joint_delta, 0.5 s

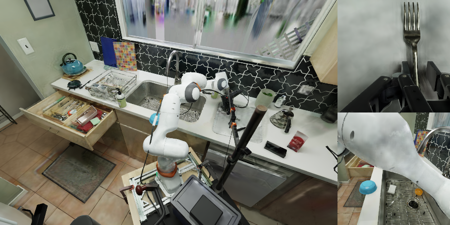R joints -37 44 -38 -83 -4 113 -79, 175 -672 271, -52 -11 -85, -21 98 1, 29. Camera -439 200 1169, 65 -32 -69, -44 -90 1

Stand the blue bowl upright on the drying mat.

R543438487445457486497499
